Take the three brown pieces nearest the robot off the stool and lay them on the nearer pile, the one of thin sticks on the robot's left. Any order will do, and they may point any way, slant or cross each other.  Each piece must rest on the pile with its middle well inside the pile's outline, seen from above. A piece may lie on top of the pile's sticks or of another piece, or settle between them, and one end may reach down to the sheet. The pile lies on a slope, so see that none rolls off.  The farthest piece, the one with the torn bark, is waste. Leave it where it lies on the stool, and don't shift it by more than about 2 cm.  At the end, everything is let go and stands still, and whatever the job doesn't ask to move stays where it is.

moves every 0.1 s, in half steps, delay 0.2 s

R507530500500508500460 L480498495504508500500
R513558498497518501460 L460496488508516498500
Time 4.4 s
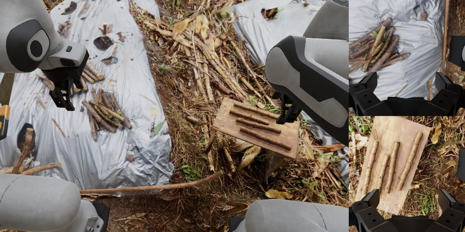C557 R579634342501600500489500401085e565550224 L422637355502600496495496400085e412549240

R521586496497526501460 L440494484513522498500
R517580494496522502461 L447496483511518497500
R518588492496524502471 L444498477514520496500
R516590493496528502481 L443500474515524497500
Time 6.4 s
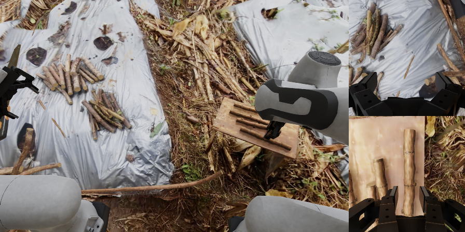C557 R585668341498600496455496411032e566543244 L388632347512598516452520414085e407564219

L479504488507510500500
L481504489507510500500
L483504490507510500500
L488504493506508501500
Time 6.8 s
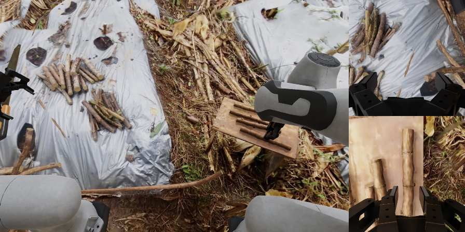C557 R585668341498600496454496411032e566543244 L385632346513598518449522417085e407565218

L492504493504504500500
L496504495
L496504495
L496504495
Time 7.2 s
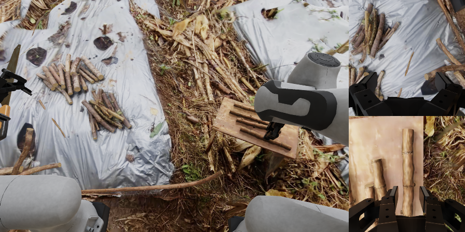C557 R585668341498600496454496411032e566543244 L384632345514597519447523418085e406566217

L496504495
L496504495
L499504497
L502504497e493510492
L503504499e492508493
L503502499
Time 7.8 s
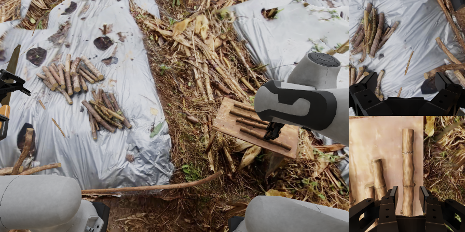C557 R585668341498600496454496411032e566543244 L383633345514597520447524419085e406567217

L503500502
L503500502
L502500504
L502500504
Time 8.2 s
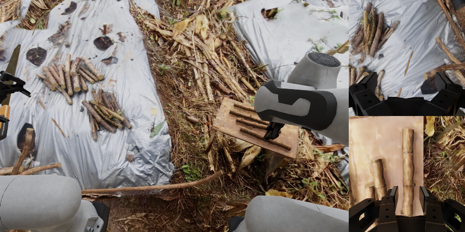C557 R585668341498600496454496411032e566543244 L383633344514597520446524419085e406568216

L502500504
hold
hold
hold
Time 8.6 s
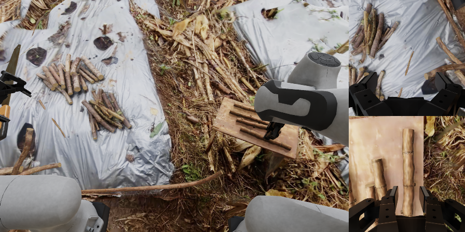C557 R585668341498600496454496411032e566543244 L383633345514597520446525420085e406568216

hold
hold
R499514497
R499524497
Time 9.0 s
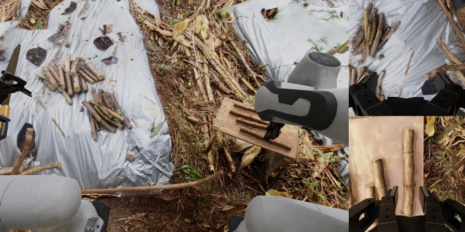C557 R585668341498600496454496411032e566543244 L383633345514597520446524419085e406568216

R499530497
R500534500
R499532502
R501532503
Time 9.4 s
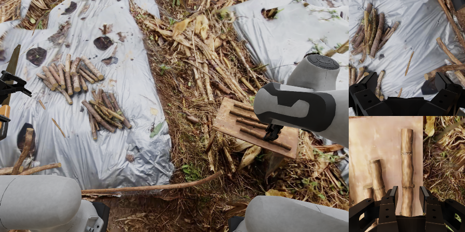C557 R585670340498600497454496411032e566543245 L383633345514597520447524419085e406568216

R501530503
R501530503
R500526504
R500520504
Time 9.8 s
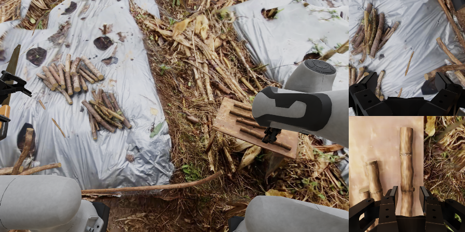C557 R585673340498600497454496411032e566542248 L383633345514597520447524419085e406568216

R500514504
R500510504
R500508504
R500508504
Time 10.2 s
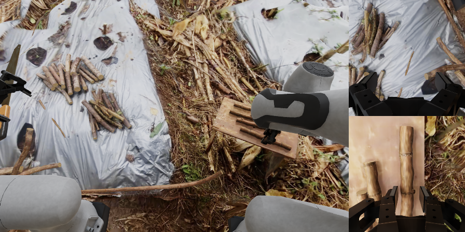C557 R585675340498600496454496411032e567542249 L383633345514597520447524419085e405568216

R499506502
R499504502
hold
hold
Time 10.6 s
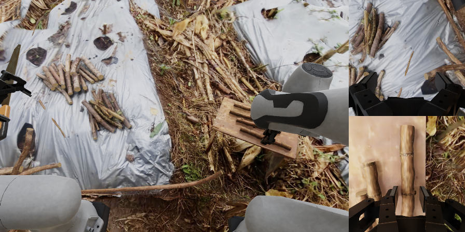C557 R585676340498600496454496411032e567542251 L383633345514597520447524419085e405567216

hold
R499496502
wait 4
R499498502500500500468
R500498504500500500468
R499500502500500500472
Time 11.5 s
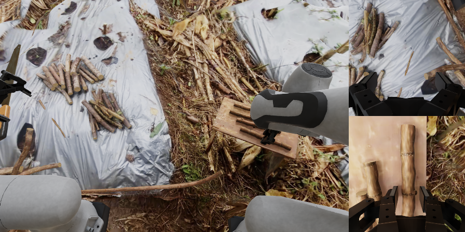C557 R585676340498600496454496411028e567542251 L383633345514597520447524419085e405567216

R499500502500500500481
R500500500500500500484
R500500500500500500484
R500476500500500500484
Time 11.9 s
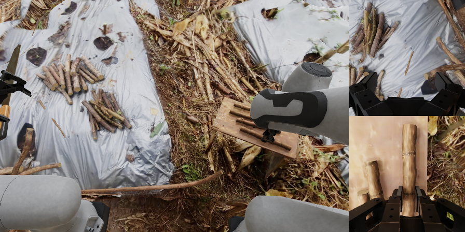C557 R585676341498600497454496411016e567542250 L383633345514597520447524419085e405567216

R500452500
R464428507
R427408511
R402422513501502503490
R394442510501506503490
R399464506500508504490
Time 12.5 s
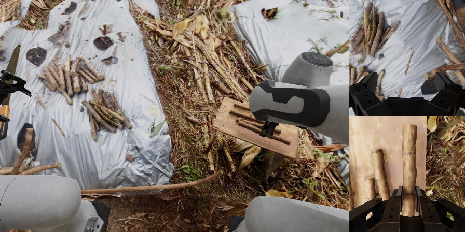C557 R577666344498600498456497410016e566543245 L383633345514597520447524419085e405567216

R431482499498508503490
R434492501498508503490
R431496504498510503490
R418498510500510504490
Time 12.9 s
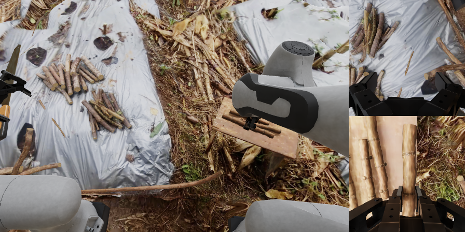C557 R564662346495600500456498410016e565543241 L383633345514597520447524419085e405567216

R434498510499508502490
R431502515501508503490
R426504519501510503490
R415506522502510504490
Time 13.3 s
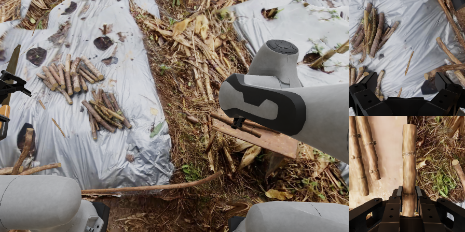C557 R553661347493600500455497411016e565543242 L383633345514597520447524419085e405567216

R433508519501508503490
R430508521501508503490
R426508524502510504490
R413508526502510504490
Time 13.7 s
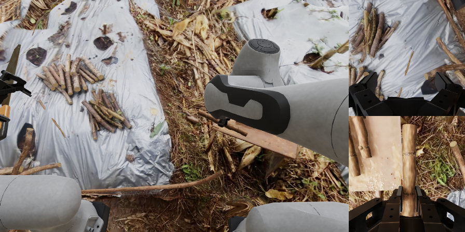C557 R542661349492600502454498411016e565543245 L383633345514597520447524419085e405567216

R430508521502510504490
R428508520500508504490
R424508523501510505490
R415508527501510505490
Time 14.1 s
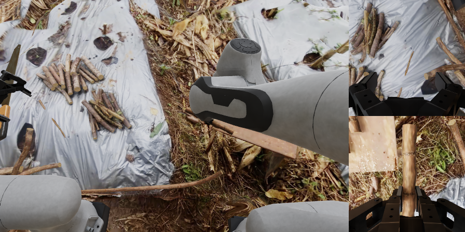C557 R530662351490599504453498412016e564542250 L383633345514597520447524419085e405567216

R431508522502508504490
R426508524502508504490
R421508524501510505490
R410508527501510505490
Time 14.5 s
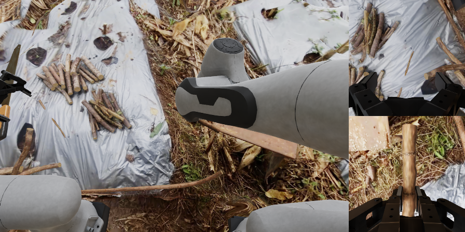C557 R519662354488599506452499412016e562542255 L383633345514597520447524419085e405567216

R429508523500508504490
R426508524500508504490
R424508527502508504490
R413508530502510504490
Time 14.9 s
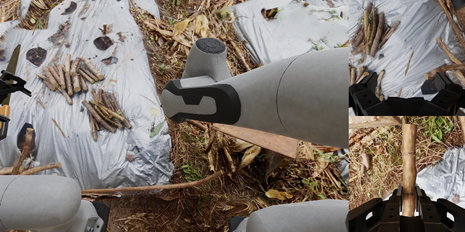C557 R508662356485599507451499413016e561542260 L383633345514597520447524419085e405567216

R432510525502508501490
R431510527502506501490
R427512529503506502490
R416510532503508502490
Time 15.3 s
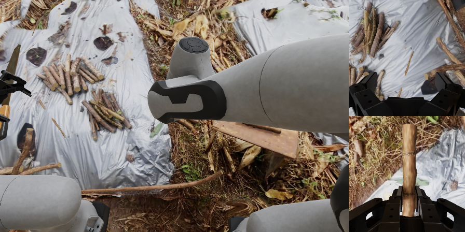C557 R496663358483598508449498414016e559542266 L383633345514597520447524419085e405567216

R433510528503506502490
R428510528503506502490
R425512530503508502490
R414510533503508502490
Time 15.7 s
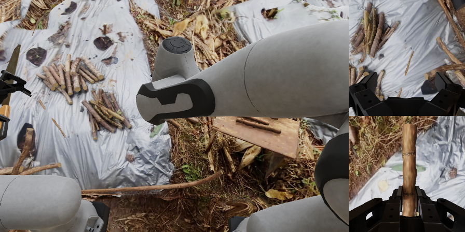C557 R484663361480598510448498415016e557544274 L383633345514597520447524419085e405567216

R430510529503506502490
R426512531503506502490
R423512534503506502490
R413512535505508503490
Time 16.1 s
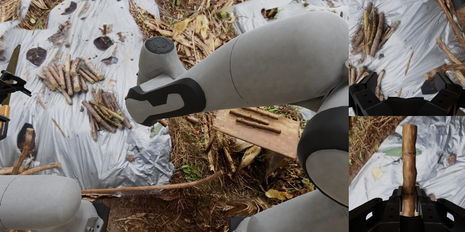C557 R473663363479597511447499415016e555546282 L383633345514597520447524419085e405567216

R429512530502508504490
R428512532502508504490
R425512537505508503490
R416512541505508503490
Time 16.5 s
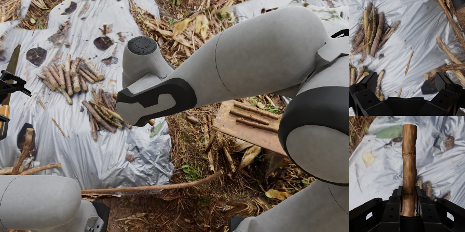C557 R461664364477597513446498416016e552549289 L383633345514597520447524419085e405567216

R432512537505506503490
R428516537503506502490
R426516540505506503490
R415516543506508501490
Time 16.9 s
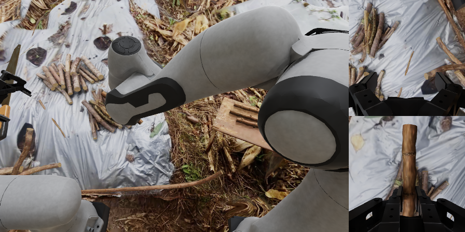C557 R449664367475596514445498417016e547552295 L383633345514597520447524419085e405567216

R432516537504508500490
R431526539504508500490
R430534540503506499490
R428538544504506498490
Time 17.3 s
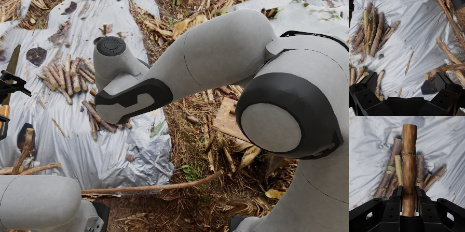C557 R438665369472595516444498417016e542557300 L383633345514597520447524419085e405567216

R442536540504506498490
R455542538503506495490
R469546537503506495490
R477546535504506493490
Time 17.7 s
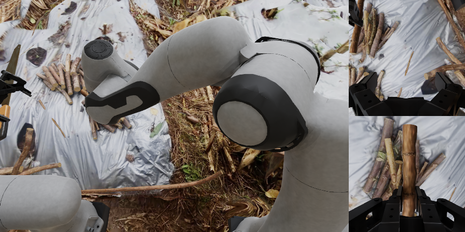C557 R428668372471594517444497417016e536563304 L383633345514597520447524419085e405567216

R483542534504506493490
R487536530503506495490
R491530527503506495490
R494526526503504495490
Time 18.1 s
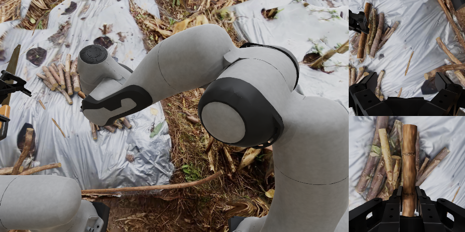C557 R423674374471594517443497418016e532568307 L383633345514597520447524419085e405567216

R494524526504504493490
R495522525504504493490
R495524525504504493490
R500520523504506493490
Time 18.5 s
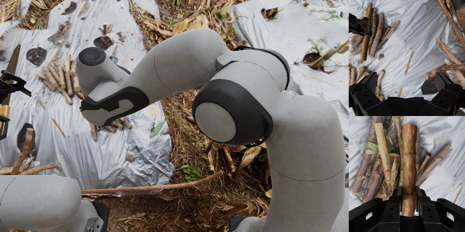C557 R421677375471594516443497418016e530571309 L383633345514597520447524419085e405567216

R504516521504506493490
R508512521504506493490
R510508519504506493490
R511508518504504493490
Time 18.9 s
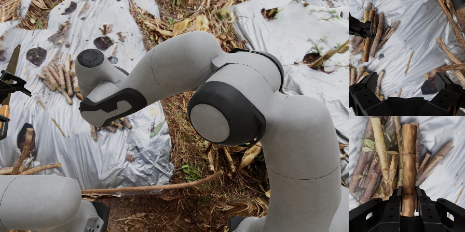C557 R420678375471594516443497418016e529573310 L383633345514597520447524419085e405567216

R508506514503504495490
R507506508
R502504504
hold
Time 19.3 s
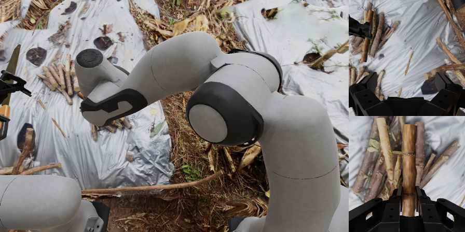C557 R421679378473595519442500419016e528573310 L383633345514597520447524419085e405567216

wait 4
R502506501
R502514501
R500518500
R500522500
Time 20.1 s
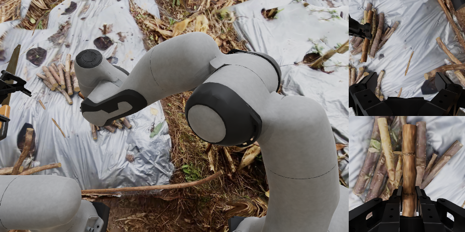C557 R421680378474595519441500419016e528574310 L383633345514597520447524419085e405567216

R497522501
R495522501
R494516503
R494510503
